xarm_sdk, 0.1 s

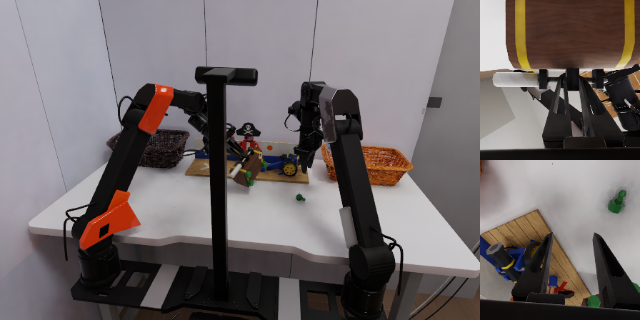R 364 -210 93, 6 -4 -100, -89 46 -7, 41. L 345 7 134, -11 -80 -60, 79 -43 43, 12. Camera -556 -117 520, 90 13 -41, 14 -99 1
right.set_servo_cartesian([363.8, -209.8, 93.2, -175.8, -0.6, -117.2])
right.set_gripper_position(371)
left.set_servo_cartesian([344.6, 7.2, 133.8, 144.1, 42.7, 35.5])
left.set_gripper_position(108)

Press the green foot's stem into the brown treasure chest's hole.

right.set_servo_cartesian([348.3, -197.6, 83.7, -177.9, -3.0, -121.8])
right.set_gripper_position(380)
left.set_servo_cartesian([344.7, 7.2, 133.9, 143.9, 42.7, 35.3])
left.set_gripper_position(0)
